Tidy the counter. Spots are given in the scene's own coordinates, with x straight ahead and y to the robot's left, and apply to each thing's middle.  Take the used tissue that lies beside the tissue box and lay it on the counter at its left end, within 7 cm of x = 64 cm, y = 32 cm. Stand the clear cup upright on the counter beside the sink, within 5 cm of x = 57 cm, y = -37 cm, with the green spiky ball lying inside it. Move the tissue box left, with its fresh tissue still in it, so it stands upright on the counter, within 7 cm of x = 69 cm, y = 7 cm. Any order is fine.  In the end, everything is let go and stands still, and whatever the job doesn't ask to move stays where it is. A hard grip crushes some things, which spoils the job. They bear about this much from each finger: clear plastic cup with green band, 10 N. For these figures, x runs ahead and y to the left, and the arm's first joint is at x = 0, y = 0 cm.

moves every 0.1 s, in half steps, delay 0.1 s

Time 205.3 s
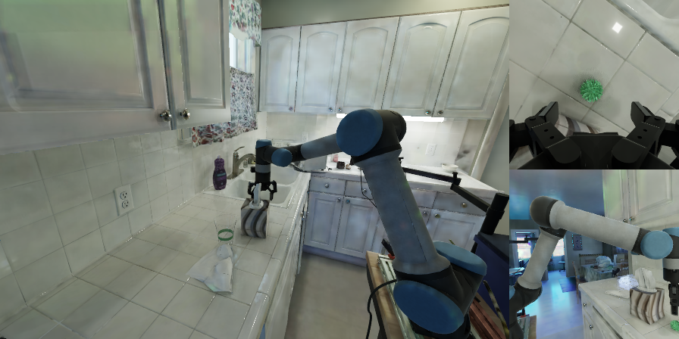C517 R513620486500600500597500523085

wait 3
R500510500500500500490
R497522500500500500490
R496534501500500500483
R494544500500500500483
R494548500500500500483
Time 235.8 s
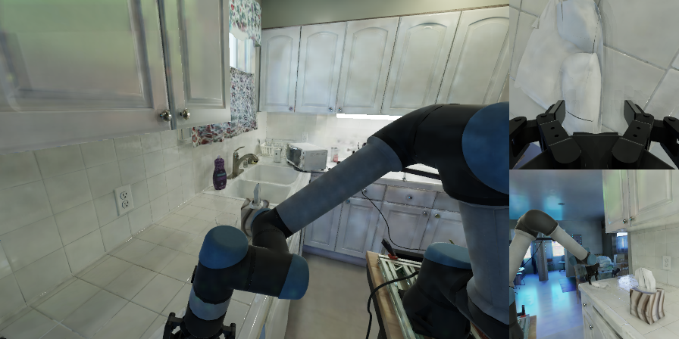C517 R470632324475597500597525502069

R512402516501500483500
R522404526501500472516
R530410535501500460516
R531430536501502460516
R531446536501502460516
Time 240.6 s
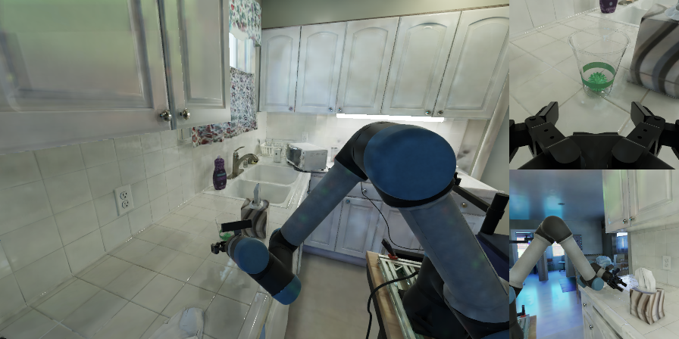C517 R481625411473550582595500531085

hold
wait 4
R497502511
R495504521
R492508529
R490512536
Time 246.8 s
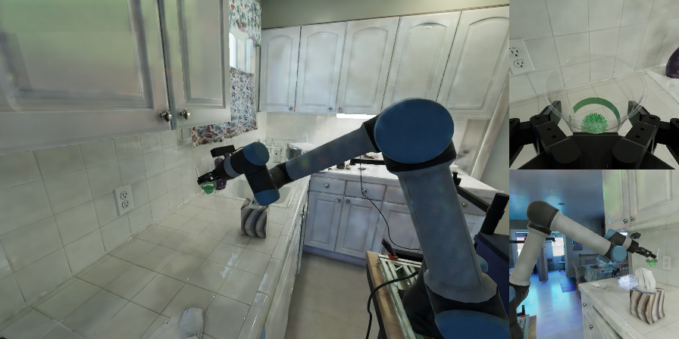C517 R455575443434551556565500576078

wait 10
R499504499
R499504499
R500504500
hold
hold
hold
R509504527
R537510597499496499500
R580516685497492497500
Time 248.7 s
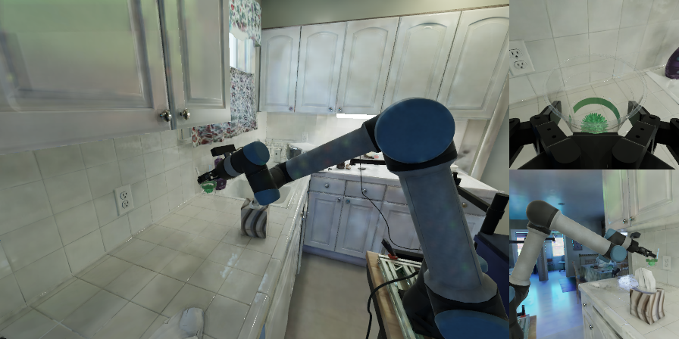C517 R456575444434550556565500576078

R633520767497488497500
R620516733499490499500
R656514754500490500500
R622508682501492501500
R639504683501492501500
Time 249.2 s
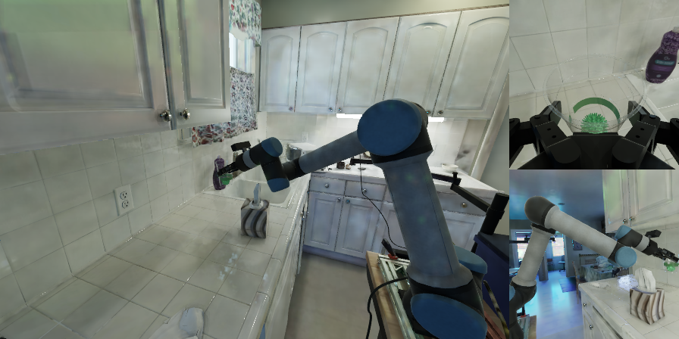C517 R471577476432551552561500579078

R624502653503494503500
R596500611
R566502573
R537500539
R519500520
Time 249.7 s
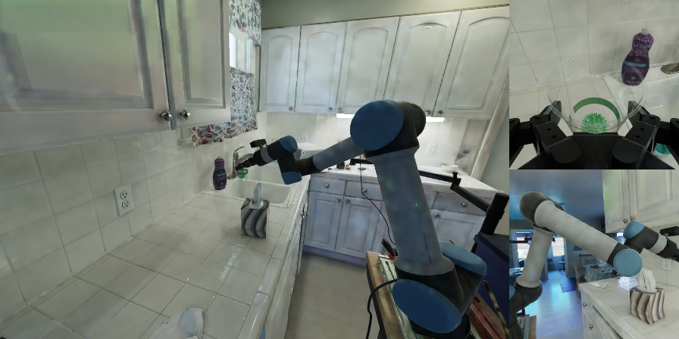C517 R487578496430550551559500581078

R510500510
R505500506
R503500503
hold
hold
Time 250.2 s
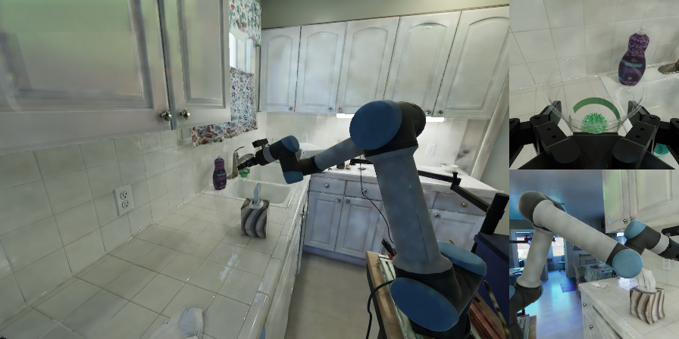C517 R489577498430550551559500581078

hold
R507514502499496499500
R525548509497488494500
R555594517498476489500
R588642521495464486500
R620676519495454486500
R643688512496446493500
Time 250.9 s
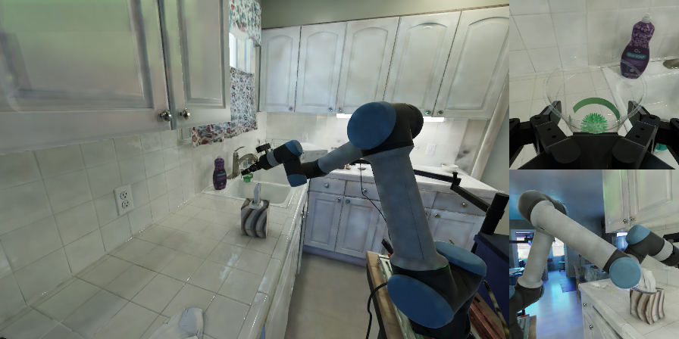C517 R494587500428553544551499586078

R656682499497444500500
R653658491498448510500
R636626485501458516500
R605588484501468516500
R570554487501480513500
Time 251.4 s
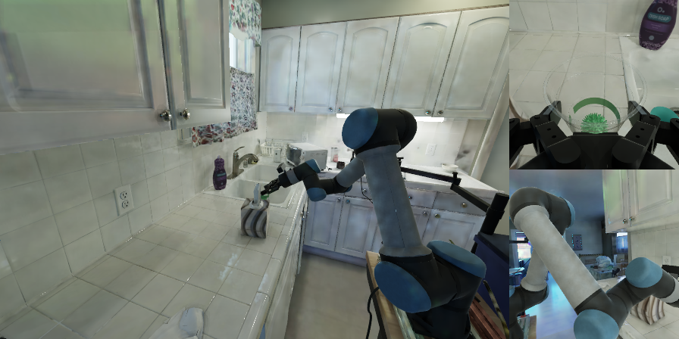C517 R516613501419554523527500596078

R541530491501490507500
R523514495501494504500
R510508496
R504504499
hold
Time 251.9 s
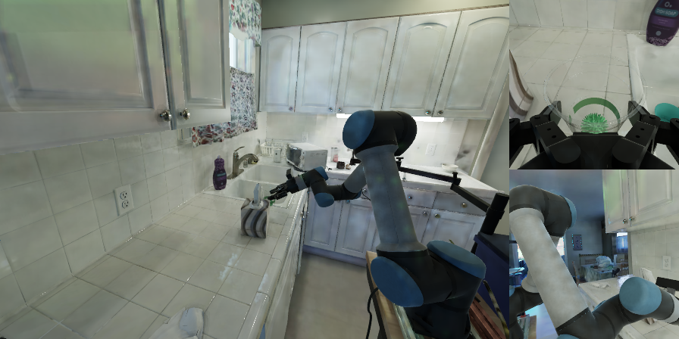C517 R523618499415550518520500598078

hold
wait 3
R500510500
R500522500
R500534500
R501542499
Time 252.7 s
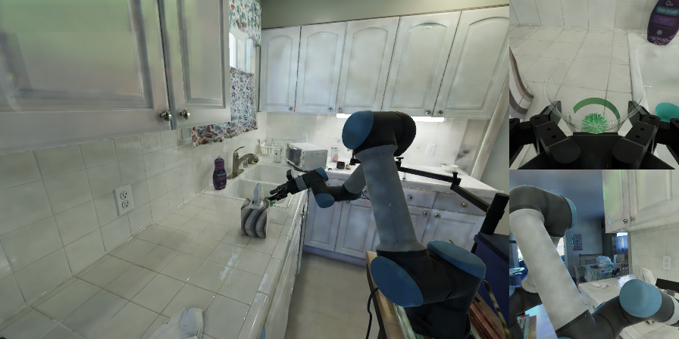C517 R523619499415550517520500598078

R501542499
R500540500
R500538500
R501534501
R500526500
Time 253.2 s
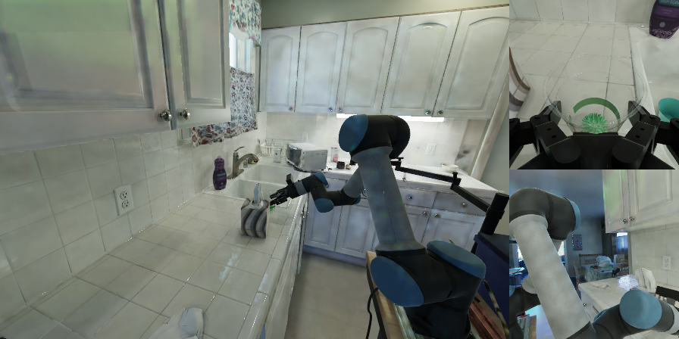C517 R523625499415550517520500598078

R500518500
R500510500500500500507
R500504500500500500507
R500502500500500500507
R500500500500500500507
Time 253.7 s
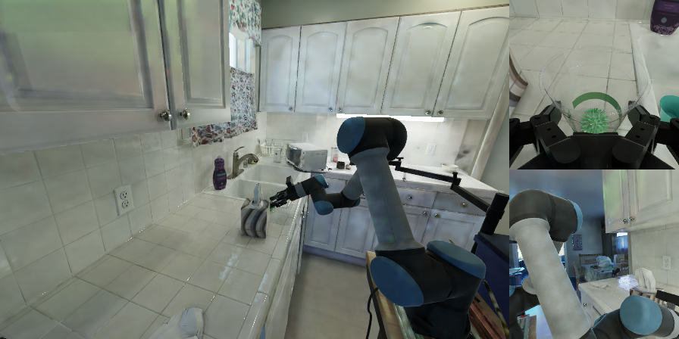C517 R523628499415550517520500598080

hold
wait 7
R511498498
R521498496
R533498494
R540496493
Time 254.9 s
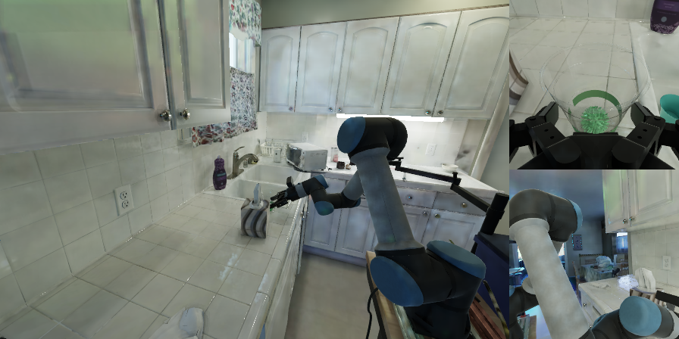C517 R524629499415550517520500598085

R543494493
R543490493
R544482492
R547474492
R561454481500500497500
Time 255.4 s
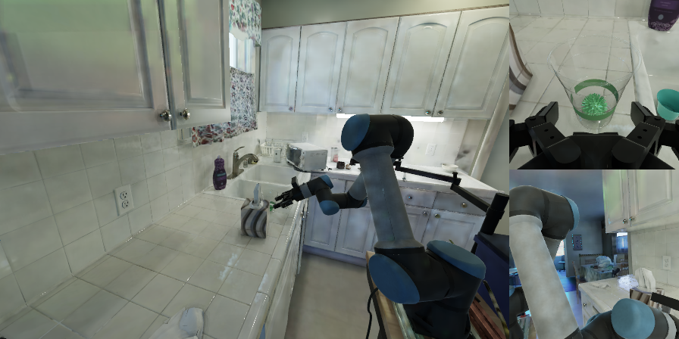C517 R530628498415550517520501598085

R576436470500498494500
R578420437496494481483
R579408409495490469483
R570410393496488463483
R562414387494488459490
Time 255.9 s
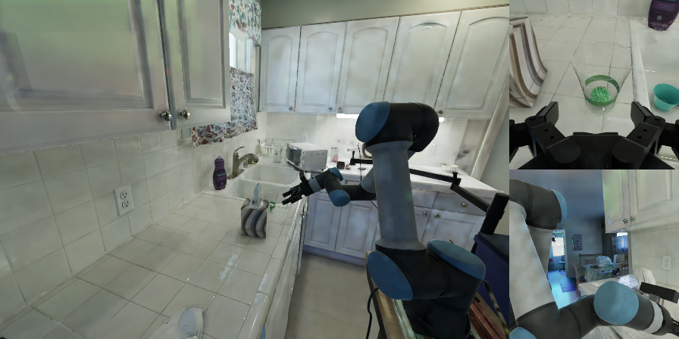C517 R541619492418556515518500598081

R544436412495490469491
R529458440496494479500
R517476465498496489500
R508488482500498494500
R502494490
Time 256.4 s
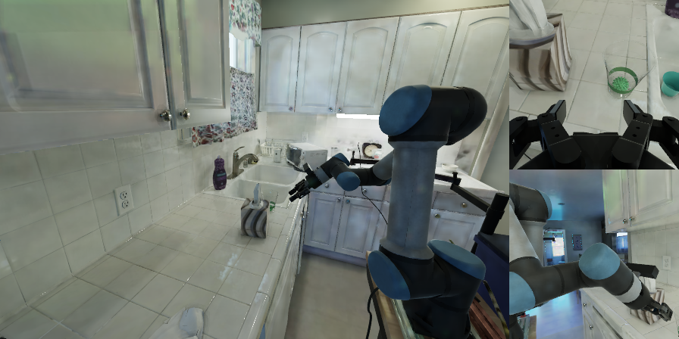C517 R547610480427567510514501599068

R500496494
R500498497
hold
hold
hold
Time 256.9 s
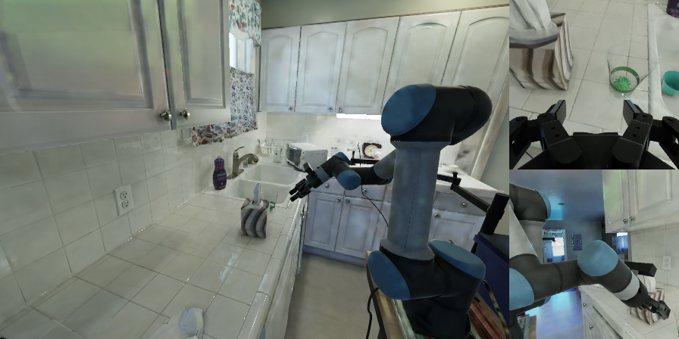C517 R548609479427568510513500599068

hold
R475518485500486492500
R425556444501456472500
R382590397502424452500
R374596383503414448500
R400576402503428459500
R437550433502450473500
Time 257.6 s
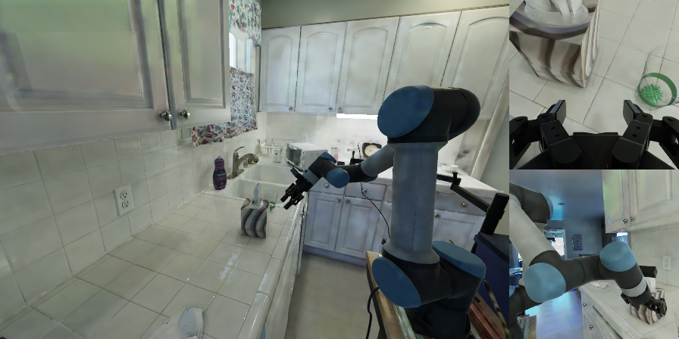C517 R536618470438578494489499599068

R466528464502472484500
R484514482500486492500
R492508494499494496500
R497504500
hold
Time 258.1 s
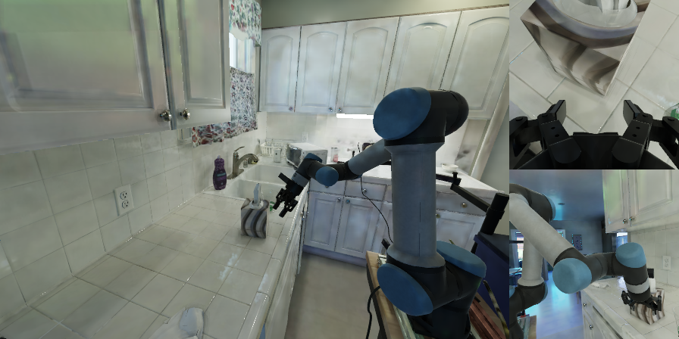C517 R530622463447584485473500596068

hold
hold
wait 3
R493508498501502504500
R485516495498502507500
R476524492498502510500
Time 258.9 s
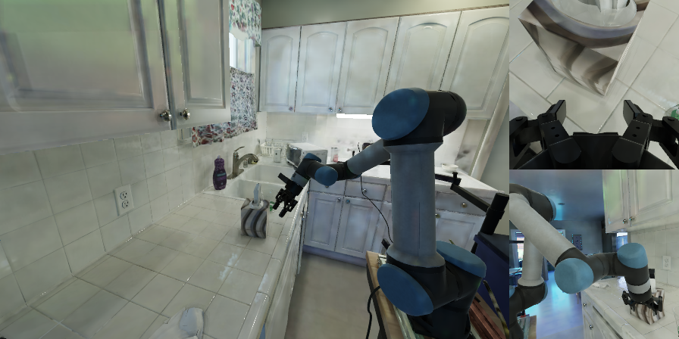C517 R530623463447584485472500596068

R471530489497502511500
R468532486497500511500
R465534486495500513500
R464534485495500513500
R464532485495500513500
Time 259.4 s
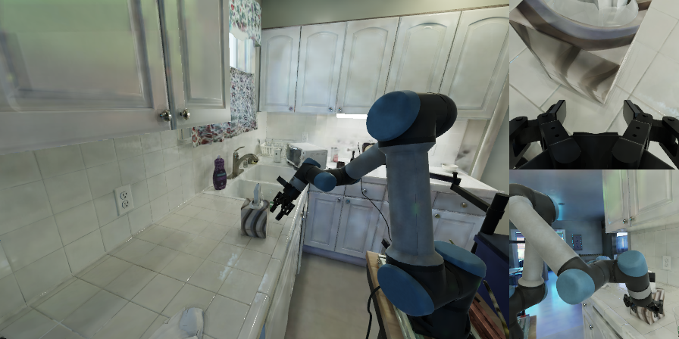C517 R526626463443580484473500596068

R460528483495500515500
R458524482495500515500
R458520479495500515500
R457516475495498513500
R461512468495496510500
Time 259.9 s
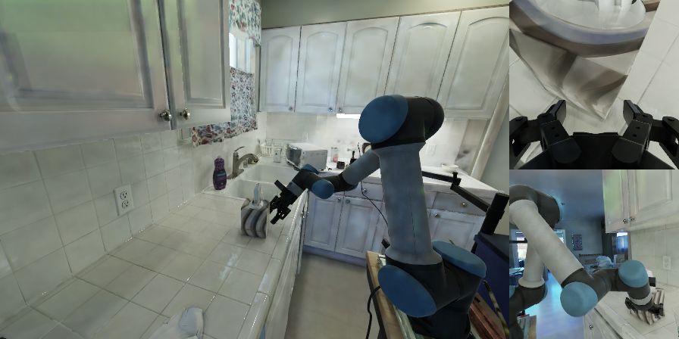C517 R520630461437575483474500596068

R464510462498496507500
R466506458498494504500
R469506455498494504500
R470504454499494501500
R470504454499492501500
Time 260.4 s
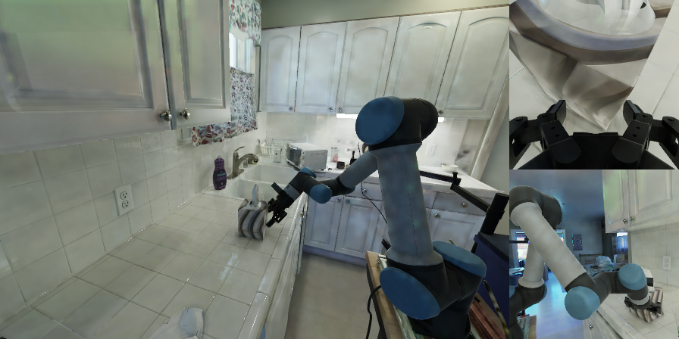C517 R515631457434573481472500596068

R470504454499492501500
R470504454499492501500
R470504454499494501500
R470504454499494501500
R472504452499494501500
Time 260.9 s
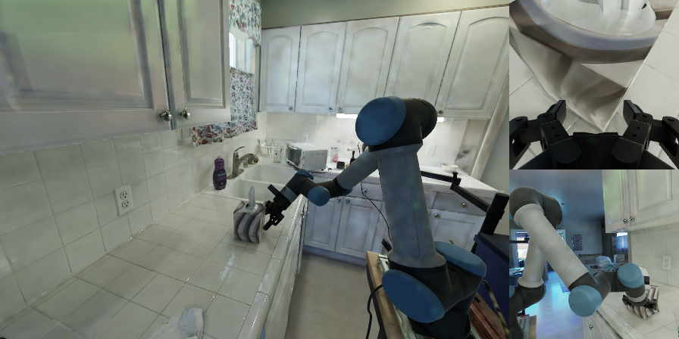C517 R511631451434572478468500595068

R472504452499494501500
R472504452499492501500
R473504454499492501500
R472504455499492501500
R472504455499492501500
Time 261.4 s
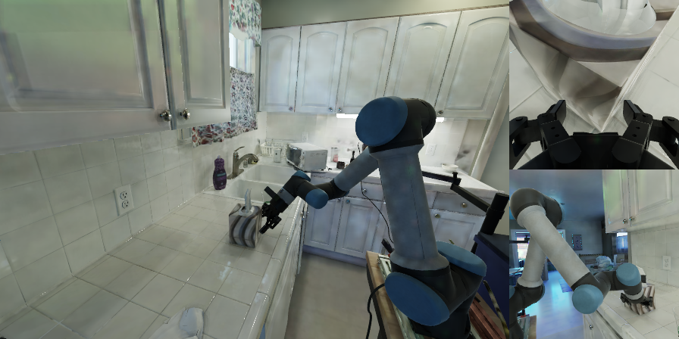C517 R506631445434572476465500594068

R470504454499494501500
R470504454500494500500
R472504452500494500500
R472504452500492500500
R472504452500492500500
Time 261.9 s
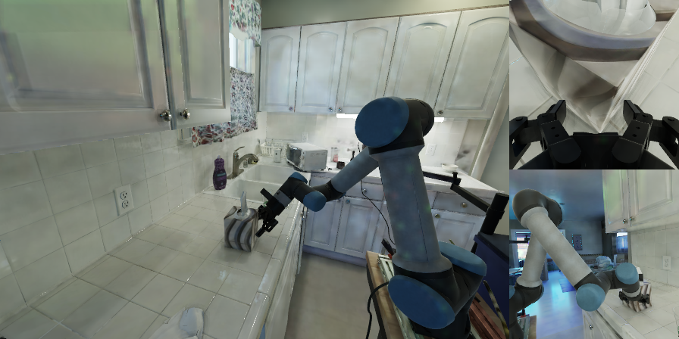C517 R502631439435571474462500593068

R473504454500492500500
R472504455499494501500
R472502455499494501500
R472502455497494500500
R472502455499492499500
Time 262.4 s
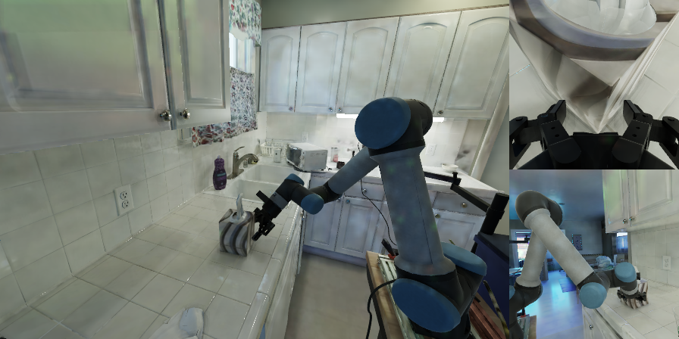C517 R498632433435571471459500591068

R472502455499492499500
R470502457500492500500
R470502457500494500500
R470502457500494500500
R469502458500494500500
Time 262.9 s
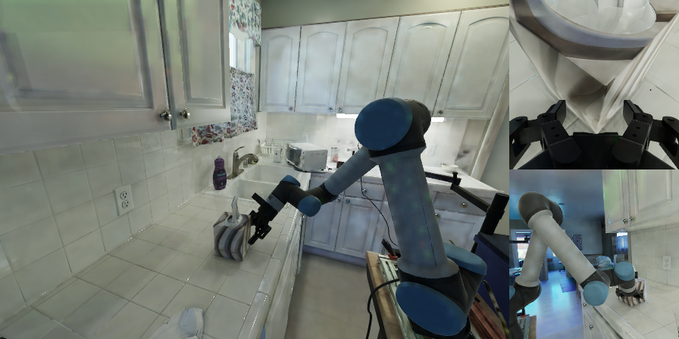C517 R494632426437571469456500590068

R469500458500494500500
R469500458500492500500
R469500458500492500500
R470500459500492500500
R470500459500492500500
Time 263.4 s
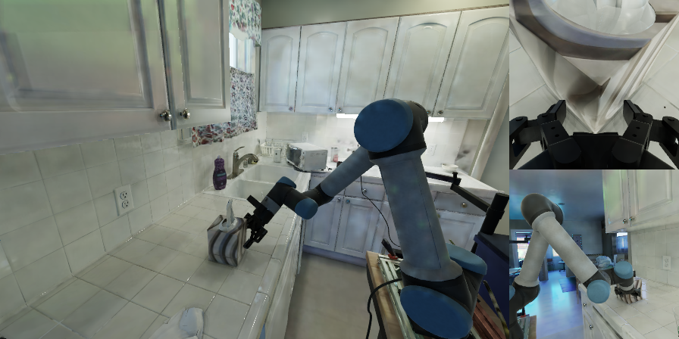C517 R490632421438571466453500588068

R470500459500494500500
R470500457500494500500
R470502457500494500500
R470502457500494500500
R469502458500492500500
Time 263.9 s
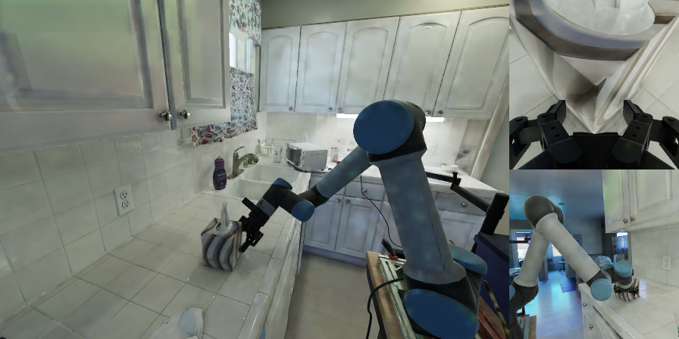C517 R485632415439570464450501587068

R469500458501492499500
R469500458501492499500
R470500459501494499500
R472500458500494500500
R472502458500494500500
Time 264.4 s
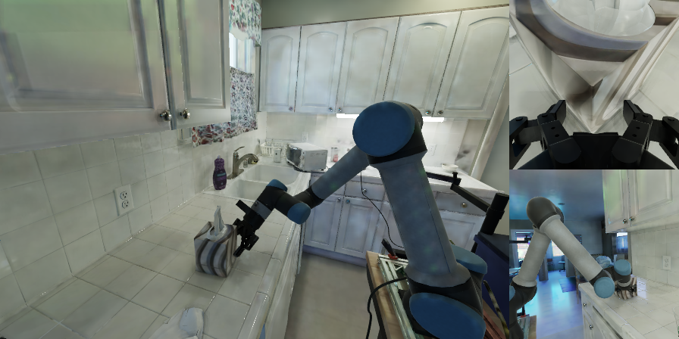C517 R481632409440571462447501585068

R474502464
R480502470
R500486489
R522470506
R550446527
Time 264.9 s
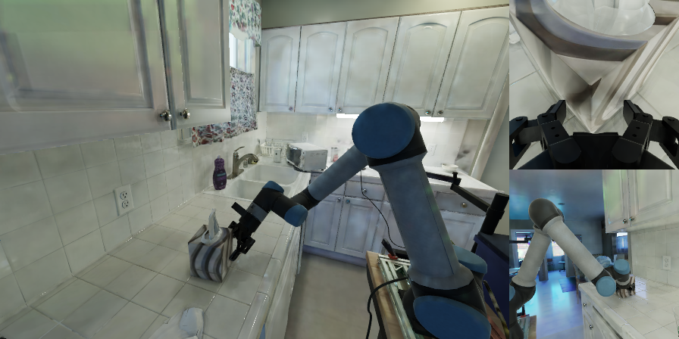C517 R478632405441571461445501584068

R574426543
R589412554501500501511
R600404560501500501511
R596408558501500501517
R590414552500500500517
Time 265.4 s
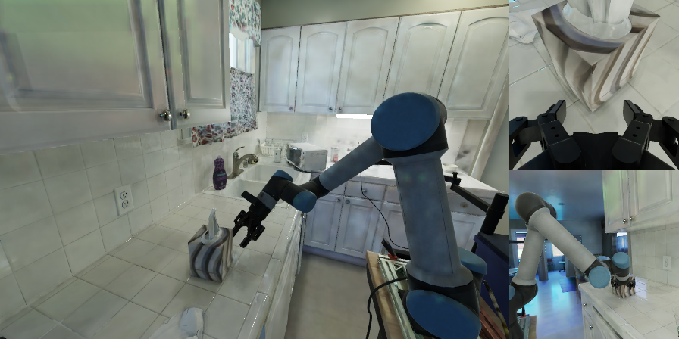C517 R488621411441571461445500584071

R565436537500498500511
R543458523500498500506
R525476512
R513486505
R507490502
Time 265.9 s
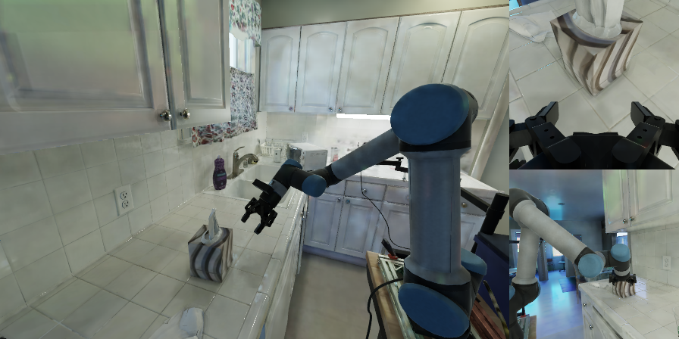C517 R497613417441571461445501583085

R503492500
R501494499
R500496500
hold
hold
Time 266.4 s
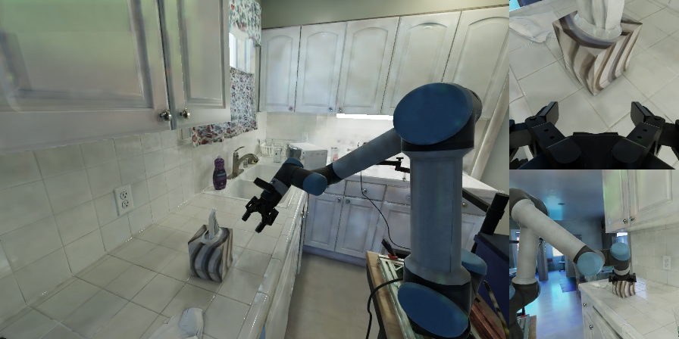C517 R498612417441571461445500583085

hold
hold
hold
hold
hold
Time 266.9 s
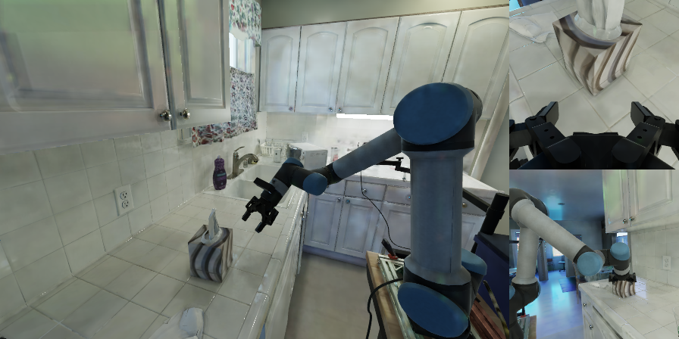C517 R498612417441571461445500583085

hold
hold
hold
hold
hold
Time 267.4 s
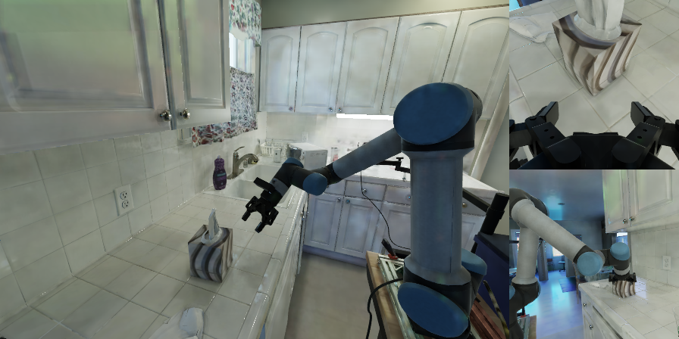C517 R498612417441571461445500583085

hold
hold
hold
hold
hold
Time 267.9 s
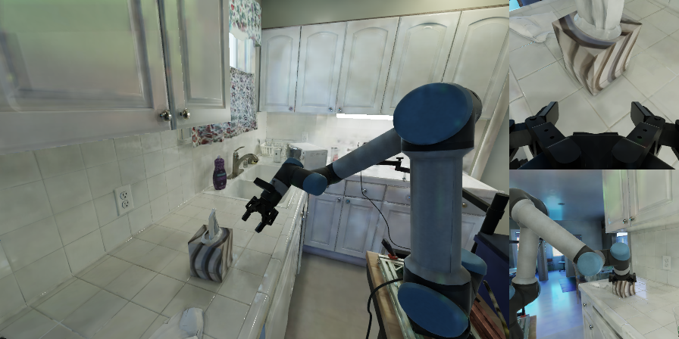C517 R498612417441571461445500583085

done
